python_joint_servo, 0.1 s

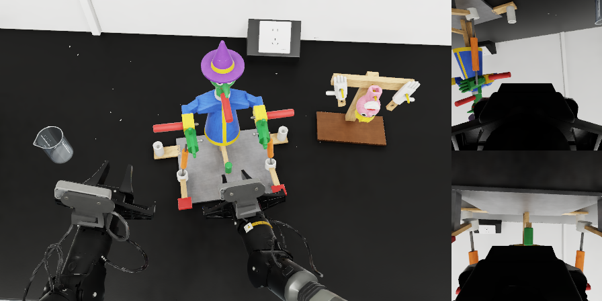R joints 38 119 -64 40 -34 -26, 476 -39 87, 91 18 -36, -20 98 -2, 35. L joints -22 95 -44 -26 -36 26, 445 175 200, 98 -13 -17, 15 98 13, 34. Camera 135 -4 824, 49 -2 -87, -3 -100 1
right.servo_j([0.659, 2.084, -1.110, 0.693, -0.590, -0.449])
right.gripper.move(0.035)
left.servo_j([-0.390, 1.652, -0.775, -0.452, -0.629, 0.450])
left.gripper.move(0.034)

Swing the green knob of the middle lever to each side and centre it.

right.servo_j([0.650, 2.102, -1.134, 0.690, -0.583, -0.457])
right.gripper.move(0.036)
left.gripper.move(0.036)
